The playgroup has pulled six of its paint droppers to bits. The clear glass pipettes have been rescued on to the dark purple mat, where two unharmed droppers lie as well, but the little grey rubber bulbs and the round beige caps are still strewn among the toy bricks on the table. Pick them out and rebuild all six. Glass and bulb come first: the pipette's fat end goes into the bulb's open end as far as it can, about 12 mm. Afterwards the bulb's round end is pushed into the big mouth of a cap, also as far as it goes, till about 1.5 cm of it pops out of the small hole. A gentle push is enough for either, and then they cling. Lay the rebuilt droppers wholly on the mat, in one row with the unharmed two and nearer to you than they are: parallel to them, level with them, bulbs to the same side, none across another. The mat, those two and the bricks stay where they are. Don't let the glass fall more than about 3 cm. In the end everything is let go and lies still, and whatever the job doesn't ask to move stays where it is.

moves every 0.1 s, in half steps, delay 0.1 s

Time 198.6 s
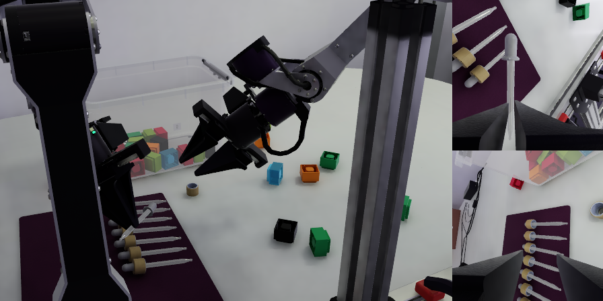C527 R485607444423564504561571535034 L470606400552583477581444481005

R507532570524480496500 L512490499490490495496
R507534562520482497500 L510492499492490495496
R507530544512488495500 L506494500494492496496
R504532526510490497500 L506496498494494496496
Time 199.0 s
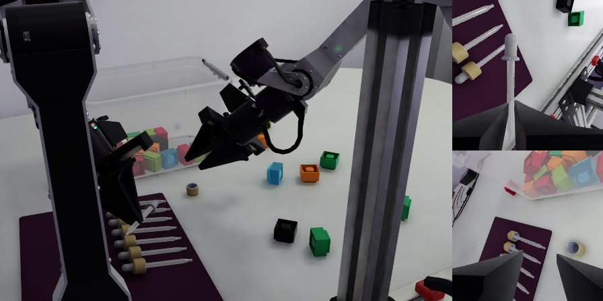C527 R486612455424565504556562555034 L472604399555580476580441490005

R501532514512490497500 L506494500494494496496
R501534508510490497500 L506496500494494496496
R500528504508490499500 L506496502496496496496
R502524506506492500500 L506498500
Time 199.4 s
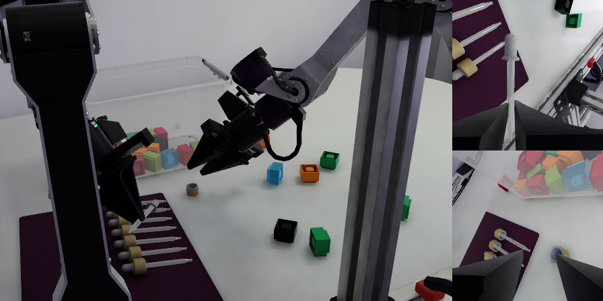C527 R487617458425566504553557563034 L472604399557578475580440494005

R502518504 L504498500
R502510502536468497500 L506494500494494496496
R500504500572436497500 L510490499490490497496
R498500498580428496500 L510490499488488495496
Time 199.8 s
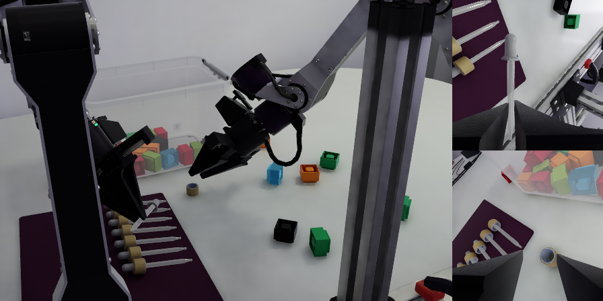C527 R487619459425566503539541582034 L473603399558577474579439498005

R498500498580428496500 L510490499490490495496
R500502498544460499500 L508494499494494496496
R500500498510492499500 L504498500
hold
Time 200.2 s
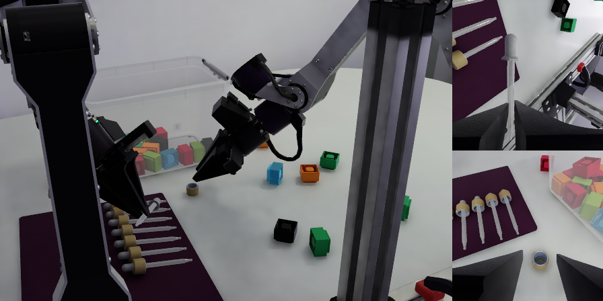C527 R487619459425566503504500600034 L474601399561575474578438505005

hold
hold
hold
hold
hold
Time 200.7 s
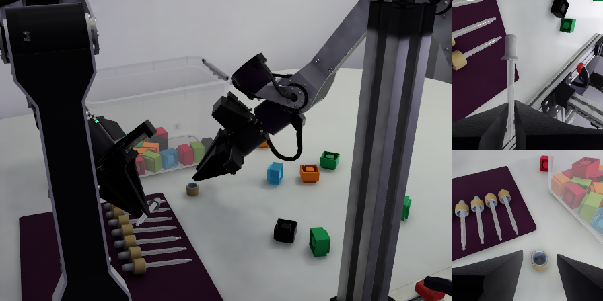C527 R487619459425566504504500600034 L474601399561575474578438505005

hold
R494518498
R490534501
R488546499
R488542501
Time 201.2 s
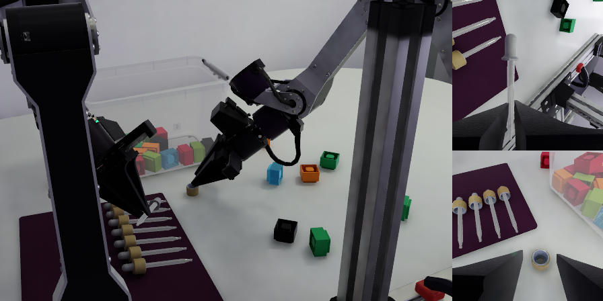C527 R486623459425566504504500600034 L475601399561574474578438506005

R488528501
R492516503
R492506503
R494502502500500502466
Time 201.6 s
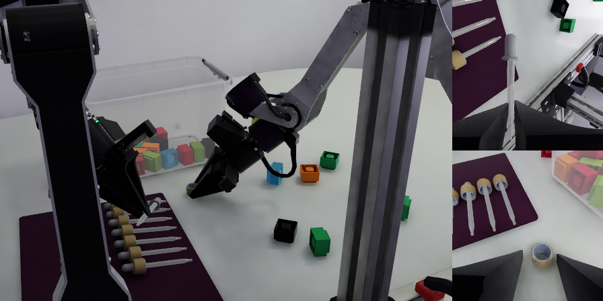C527 R485628459425567503504500600034 L475601399562574474578438506005

R494498502500500502466
R496496502500500502480
R496496502500500502480
R496498502500500502480
R496478502
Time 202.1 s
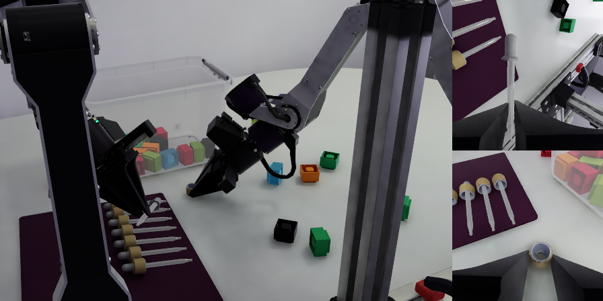C527 R485628459425566503504500600021 L475601399562574474578438506005

R498458502
R498462502
R496474504
R500492500
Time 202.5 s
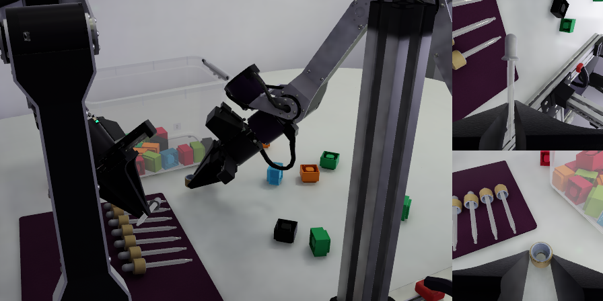C527 R484623459425566504504500600021 L475601399562574474578438506005

hold
hold
hold
R500482500512496499490
R500466500524494498490
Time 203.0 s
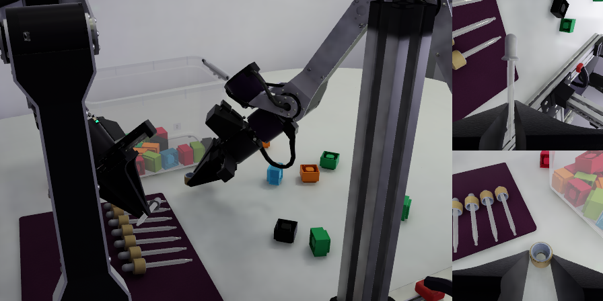C527 R484623459425566504504499600021 L475601399562574474578438506005

R497454488532492500490
R494454476536490499490
R493462464538490497490
R493466456538490497490
